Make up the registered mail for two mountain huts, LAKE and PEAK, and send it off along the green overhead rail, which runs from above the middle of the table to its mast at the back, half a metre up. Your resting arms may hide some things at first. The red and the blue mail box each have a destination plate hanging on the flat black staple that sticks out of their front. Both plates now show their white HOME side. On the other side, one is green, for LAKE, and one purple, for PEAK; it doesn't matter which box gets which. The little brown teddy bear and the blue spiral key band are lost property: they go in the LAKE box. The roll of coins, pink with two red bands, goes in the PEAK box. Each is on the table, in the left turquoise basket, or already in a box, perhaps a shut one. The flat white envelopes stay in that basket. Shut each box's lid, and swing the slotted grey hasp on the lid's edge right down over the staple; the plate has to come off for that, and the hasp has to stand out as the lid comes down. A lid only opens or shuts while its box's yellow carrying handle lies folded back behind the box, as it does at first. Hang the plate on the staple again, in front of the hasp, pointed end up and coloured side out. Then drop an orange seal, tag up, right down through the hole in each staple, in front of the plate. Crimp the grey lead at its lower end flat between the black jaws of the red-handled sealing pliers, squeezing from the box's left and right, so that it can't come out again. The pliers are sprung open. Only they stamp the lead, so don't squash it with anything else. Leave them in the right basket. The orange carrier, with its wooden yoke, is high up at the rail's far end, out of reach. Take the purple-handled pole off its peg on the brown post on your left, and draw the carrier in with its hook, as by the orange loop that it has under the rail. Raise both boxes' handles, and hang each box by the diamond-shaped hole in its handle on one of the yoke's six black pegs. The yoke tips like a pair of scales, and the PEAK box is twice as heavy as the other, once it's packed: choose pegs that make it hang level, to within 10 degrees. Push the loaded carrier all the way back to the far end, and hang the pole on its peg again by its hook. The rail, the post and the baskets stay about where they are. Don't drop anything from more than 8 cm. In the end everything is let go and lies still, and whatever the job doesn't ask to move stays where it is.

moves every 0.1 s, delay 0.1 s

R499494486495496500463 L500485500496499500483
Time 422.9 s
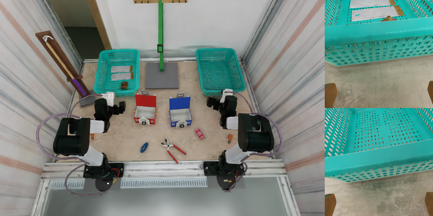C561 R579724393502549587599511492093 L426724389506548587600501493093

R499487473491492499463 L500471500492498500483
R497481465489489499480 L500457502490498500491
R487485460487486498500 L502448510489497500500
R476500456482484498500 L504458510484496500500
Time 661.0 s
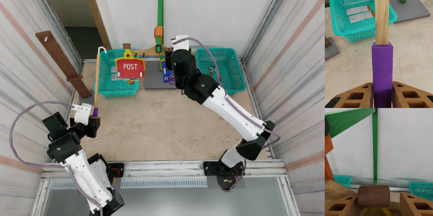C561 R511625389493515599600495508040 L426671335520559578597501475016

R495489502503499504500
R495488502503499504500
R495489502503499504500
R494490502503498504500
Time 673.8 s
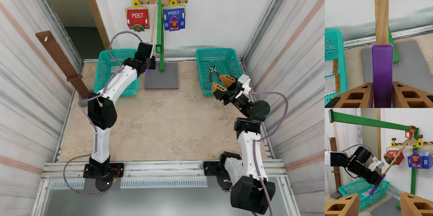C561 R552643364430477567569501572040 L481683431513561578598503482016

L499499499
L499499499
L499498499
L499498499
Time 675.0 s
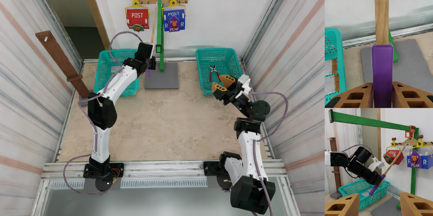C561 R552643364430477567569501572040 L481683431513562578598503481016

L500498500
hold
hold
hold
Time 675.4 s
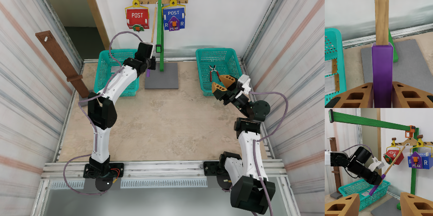C561 R552643364430477567569501572040 L481683431513562578598503481016

hold
hold
hold
hold
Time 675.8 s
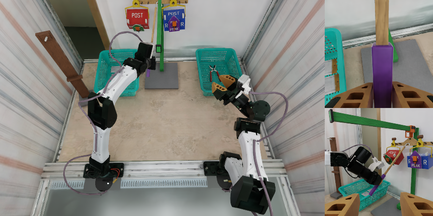C561 R552643364430477567569501572040 L481683431513562578598503481016

hold
hold
hold
hold
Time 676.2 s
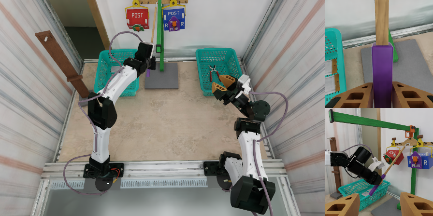C561 R552643364430477567569501572040 L481683431513562578598503481016

hold
hold
hold
hold
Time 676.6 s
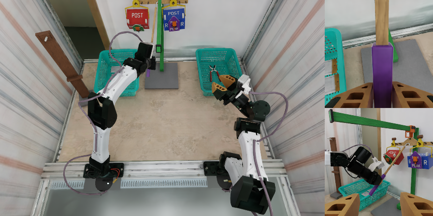C561 R552643364430477567569501572040 L481683431513562578598503481016

hold
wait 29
L500499502
L500499504
L500500505
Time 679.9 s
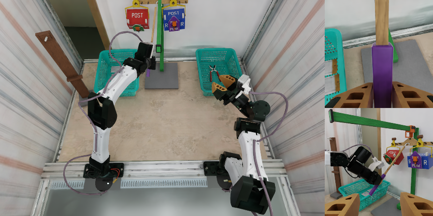C561 R552643364430477567569501572040 L481681432513560579598502482016

L500504506
L499511506
L499515507497500502490
L498521508496500502490
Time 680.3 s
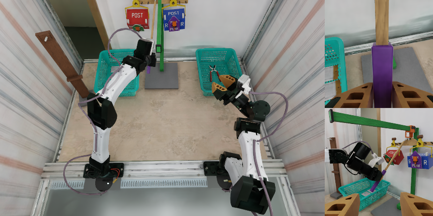C561 R552643364430477567569501572040 L481677432514558580598501482016

L499521511496500502490
L499521510496500502490
L499522508496500502490
L499522506496500502490
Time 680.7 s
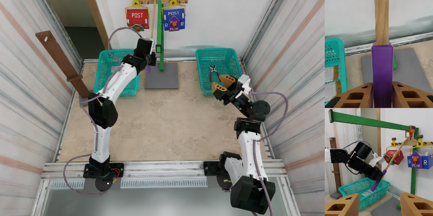C561 R552643364430477567569501572040 L481677433514558580598501482016

L499522505496501502490
L499522505496501502490
L499522505496500502490
L499521505496500502490
L498520504496500502490
L498517501496501502490
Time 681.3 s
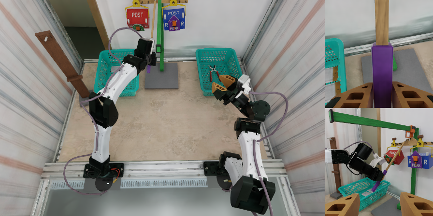C561 R552643364430477567569501572040 L481680435513559579598502482016

L498510499497501501490
L499506499
L499506498
L499505498
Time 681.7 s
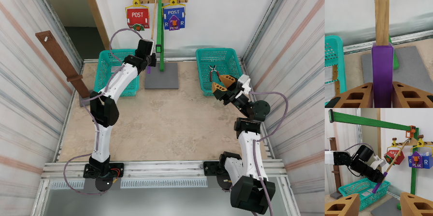C561 R552643364430477567569501572040 L481681435513560579598502482016

L500505498
L500505498
L499505498
L499505498
